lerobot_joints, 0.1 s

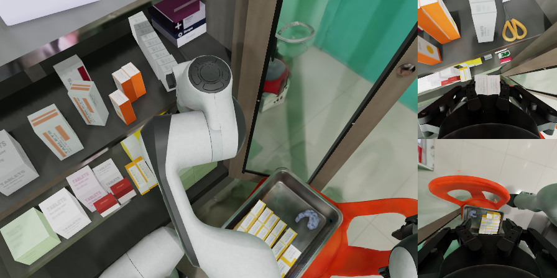R joints 43 -46 -27 -126 -18 84 67, 335 -230 469, -1 1 -100, -100 1 1, 85. L joints 76 -68 -37 -131 -32 95 -52, 362 325 495, 21 33 -92, 82 -57 -2, 50. Camera 19 31 1164, 41 28 -87, 57 -82 0
{"right_j1.pos": 43.0, "right_j2.pos": -46.0, "right_j3.pos": -26.7, "right_j4.pos": -126.4, "right_j5.pos": -18.4, "right_j6.pos": 84.0, "right_j7.pos": 67.0, "right_grip.pos": 100, "left_j1.pos": 76.2, "left_j2.pos": -67.6, "left_j3.pos": -37.2, "left_j4.pos": -131.0, "left_j5.pos": -32.1, "left_j6.pos": 94.8, "left_j7.pos": -52.0, "left_grip.pos": 59}

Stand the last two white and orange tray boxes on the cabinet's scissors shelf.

{"right_j1.pos": 43.0, "right_j2.pos": -46.0, "right_j3.pos": -26.7, "right_j4.pos": -126.4, "right_j5.pos": -18.4, "right_j6.pos": 84.0, "right_j7.pos": 67.0, "right_grip.pos": 100, "left_j1.pos": 85.0, "left_j2.pos": -63.5, "left_j3.pos": -35.1, "left_j4.pos": -119.5, "left_j5.pos": -26.5, "left_j6.pos": 87.1, "left_j7.pos": -60.2, "left_grip.pos": 12}
